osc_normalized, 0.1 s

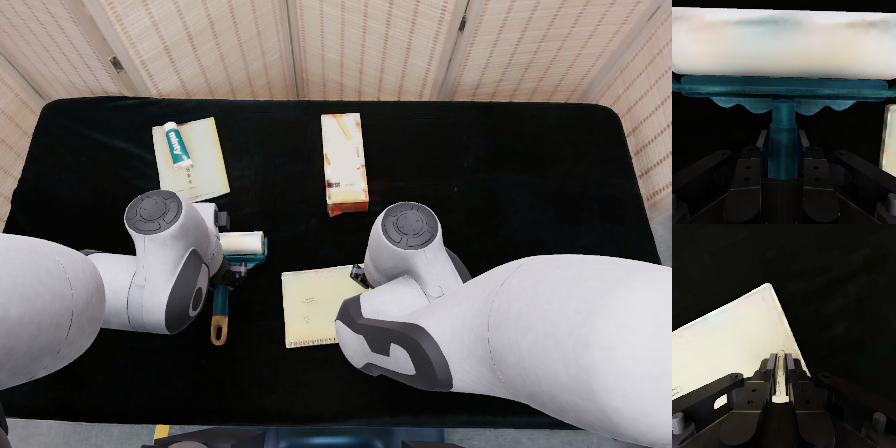R 353 -77 54, -1 1 -100, -25 -97 -1, 7. L 349 233 51, -2 0 -100, 12 -99 0, 24. Camera 152 -9 867, 38 3 -92, 7 -100 -1

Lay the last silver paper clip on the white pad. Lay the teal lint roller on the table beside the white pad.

[0.002, 0.020, -0.021, 0.000, 0.000, 0.000, 1.00, -0.016, 0.000, -0.024, 0.000, 0.000, 0.000, 1.00]
